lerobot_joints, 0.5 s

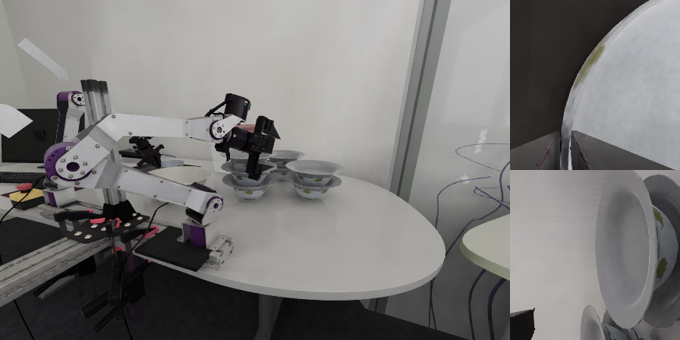R joints -24 30 25 -13 1 89, 242 -402 230, 85 -39 -34, -33 11 -94, 89. L joints 1 108 67 -22 4 -83, 437 291 68, 47 -5 -88, 88 -9 47, 4. Camera -372 -583 348, 90 36 -27, 37 -93 0
{"right_j1.pos": -24.0, "right_j2.pos": 30.5, "right_j3.pos": 24.8, "right_j4.pos": -13.3, "right_j5.pos": 1.1, "right_j6.pos": 88.8, "right_grip.pos": 100, "left_j1.pos": 1.2, "left_j2.pos": 108.3, "left_j3.pos": 67.2, "left_j4.pos": -21.6, "left_j5.pos": 3.8, "left_j6.pos": -83.0, "left_grip.pos": 5}

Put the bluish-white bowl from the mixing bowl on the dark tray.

{"right_j1.pos": -24.6, "right_j2.pos": 30.8, "right_j3.pos": 25.0, "right_j4.pos": -13.3, "right_j5.pos": 1.0, "right_j6.pos": 90.1, "right_grip.pos": 100, "left_j1.pos": 1.4, "left_j2.pos": 109.4, "left_j3.pos": 66.5, "left_j4.pos": -19.9, "left_j5.pos": 4.3, "left_j6.pos": -83.0, "left_grip.pos": 30}
